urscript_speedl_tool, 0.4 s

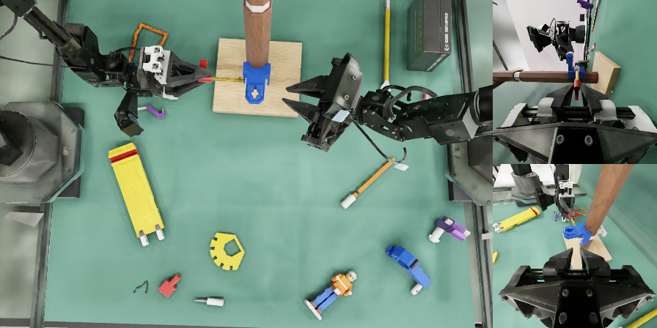R 60 679 243, -80 46 38, 38 -10 92, 16. L -102 707 289, 100 -2 -8, 1 100 -1, 12. Camera 795, -3 98 17, 100 3 0

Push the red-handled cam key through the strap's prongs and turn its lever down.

speedl(in_tool([0.000, 0.000, 0.000, 0.00, 0.00, 0.00]), a=5) # right
rq_move(203) # right
speedl(in_tool([-0.001, 0.000, 0.011, 0.00, 0.00, 0.00]), a=5) # left
rq_move(255) # left
